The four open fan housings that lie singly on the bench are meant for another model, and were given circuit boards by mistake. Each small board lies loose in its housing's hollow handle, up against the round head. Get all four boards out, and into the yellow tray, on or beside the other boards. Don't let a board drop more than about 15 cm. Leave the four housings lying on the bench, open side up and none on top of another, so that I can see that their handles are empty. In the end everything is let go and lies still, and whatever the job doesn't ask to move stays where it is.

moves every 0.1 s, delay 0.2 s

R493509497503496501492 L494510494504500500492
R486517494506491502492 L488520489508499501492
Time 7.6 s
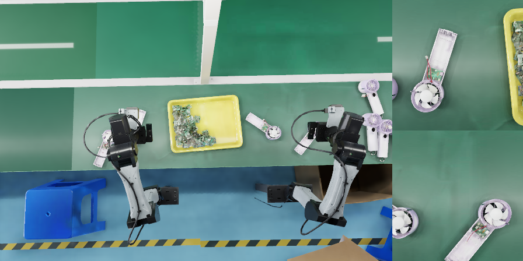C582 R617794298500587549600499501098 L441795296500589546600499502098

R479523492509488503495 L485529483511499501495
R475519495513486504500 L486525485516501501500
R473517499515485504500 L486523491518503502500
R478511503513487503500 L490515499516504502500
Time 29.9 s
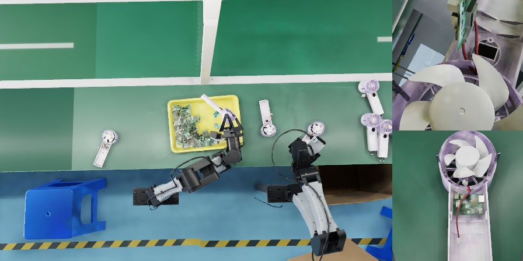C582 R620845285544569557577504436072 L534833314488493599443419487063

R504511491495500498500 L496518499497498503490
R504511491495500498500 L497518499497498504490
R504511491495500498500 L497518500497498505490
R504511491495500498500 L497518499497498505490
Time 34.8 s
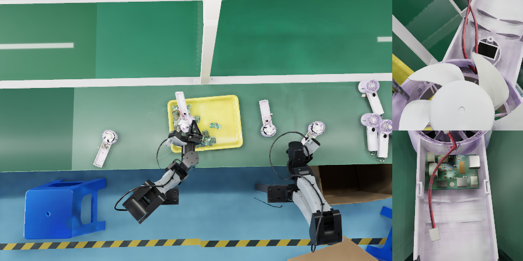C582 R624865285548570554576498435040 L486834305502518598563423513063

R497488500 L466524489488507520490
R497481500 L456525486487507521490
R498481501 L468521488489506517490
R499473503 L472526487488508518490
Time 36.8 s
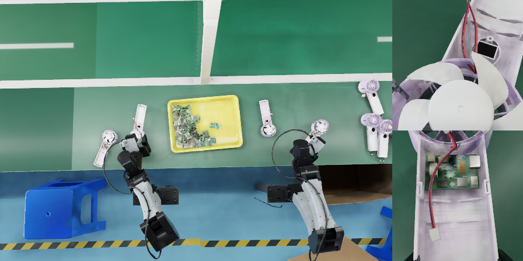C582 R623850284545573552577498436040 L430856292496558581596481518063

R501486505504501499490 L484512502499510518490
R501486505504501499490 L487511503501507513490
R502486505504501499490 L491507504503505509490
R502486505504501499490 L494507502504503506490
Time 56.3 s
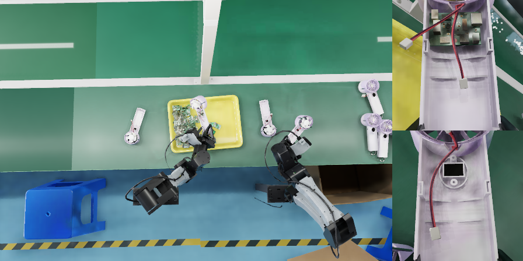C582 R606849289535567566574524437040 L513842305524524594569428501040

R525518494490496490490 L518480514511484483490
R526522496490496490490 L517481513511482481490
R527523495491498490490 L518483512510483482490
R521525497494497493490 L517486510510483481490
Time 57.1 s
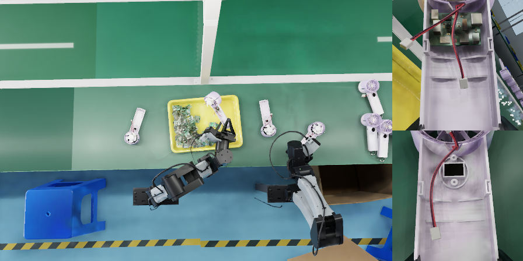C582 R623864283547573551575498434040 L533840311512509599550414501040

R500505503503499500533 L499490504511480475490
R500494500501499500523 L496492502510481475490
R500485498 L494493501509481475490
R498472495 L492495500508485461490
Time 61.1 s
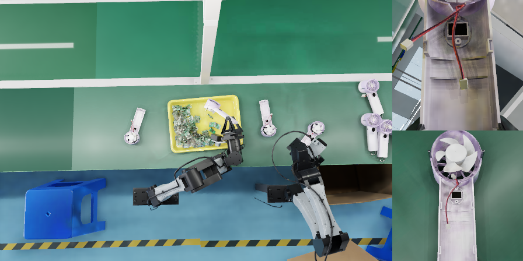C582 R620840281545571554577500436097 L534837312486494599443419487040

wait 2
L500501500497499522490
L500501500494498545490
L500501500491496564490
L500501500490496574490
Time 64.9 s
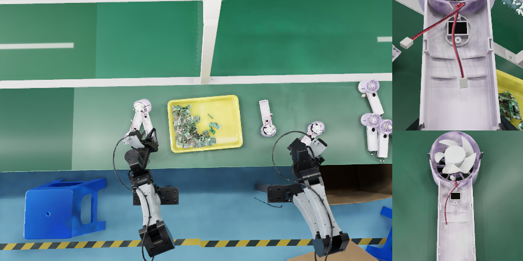C582 R620840281546571554577499436097 L445839298519537591584446505040

L473499481498516512490
L483496485501514510490
L487499483501516510490
L484498481501516511490
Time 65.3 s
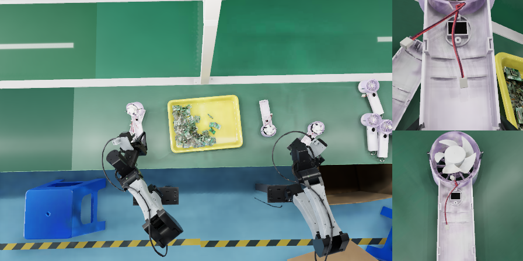C582 R620840281546571554577499436097 L434840294522545586589454501040

L473498480500515512490
L483497484501513510490
L487498483501514509490
L485500481501514509490
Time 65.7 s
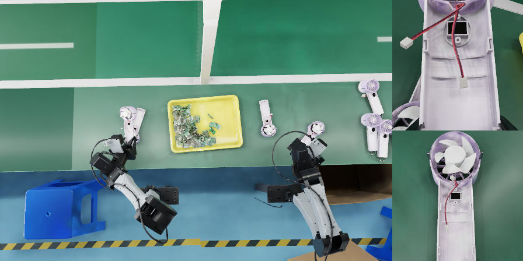C582 R620840281546571554577499436097 L423842290525552582593464495040

L475500479500513509490
L483498483501511507490
L486500483501511508490
L483503481499511509490
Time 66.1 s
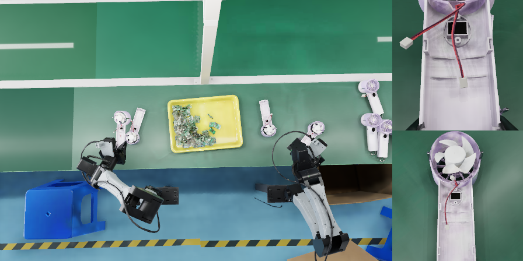C582 R620840281546571554577499436097 L413844285527557578596474485040

L473506478497509510490
L481504482498508507490
L484506481497508507490
L483509480497508507490
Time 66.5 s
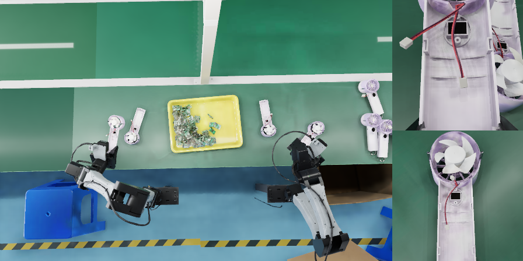C582 R620840281546571554577499436097 L404847281527562574596486477040

L475513478496508508490
L482510482497506505490
L486514484497507504490
L488519484497506504490
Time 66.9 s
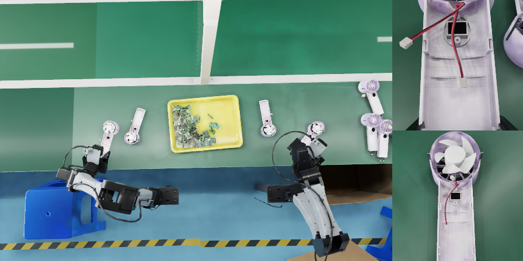C582 R620840281546571554577499436097 L394852275525568569595495471040

L489521485497505503490
L495523488499503501490
L500522493
L502518496
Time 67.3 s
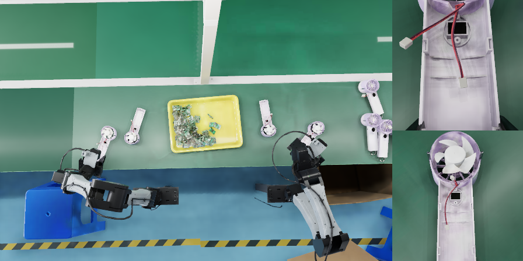C582 R620840281546571554577499436097 L389860272525572565594499465040

L506515497
L508509497501498496533
L508507497500498496533
L509496496500498496522
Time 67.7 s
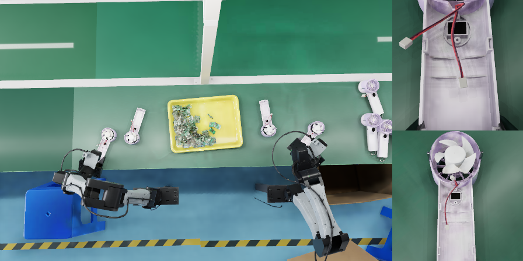C582 R620840281546571554577499436097 L388864272524572565593503463049

L510483496500498494500
L510466493500498494500
L508449490500498494500
L505437486500498496526
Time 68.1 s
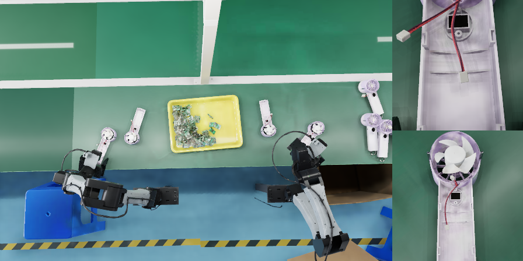C582 R620840281546571554577499436097 L388864271524572565593502463071

L507434482500498495526
L514445484500499493514
L519455487499499491500
L522470492499499490500
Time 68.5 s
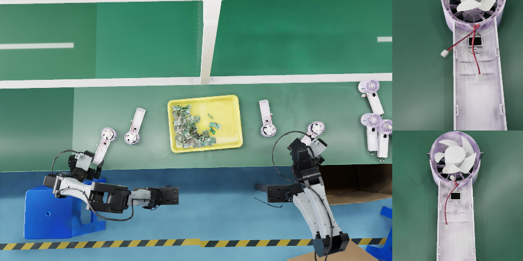C582 R620840281546571554577499436097 L383847268520573566593507464097

L520479494500499491500
L517485494500499493500
L514487495500498494500
L512487495500498495500
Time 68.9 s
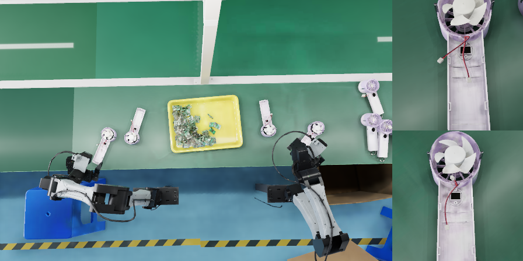C582 R620840281546571554577499436097 L385842267524572565593502463097

L510487496501498496500
L510487496501498496500
L510487496501498496500
L510488496501498496500
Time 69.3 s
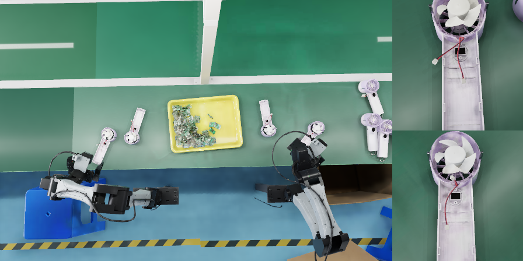C582 R620840281546571554577499436097 L386842267525572564593502462097

L510488496501497496500
L510488496501497496500
L510488497501497496500
L510488497501498496500
L510488497501498496500
L510488497501497496500
L510488497501497496500
L510488497501497496500
L510488497501498496500
L510488497501498496500
L509489497501498496500
L508490498501498496500
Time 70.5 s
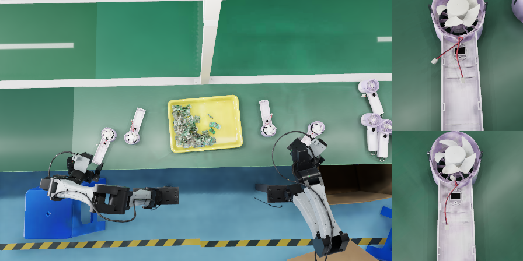C582 R620840281546571554577499436097 L386842267525572564593501463097

L508490498501498497500
L507490498501498497500
L507490498501498497500
L507490498501498497500
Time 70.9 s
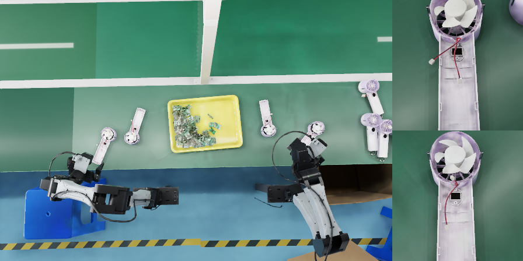C582 R620840281546571554577499436097 L386842267525572564593501463097

done
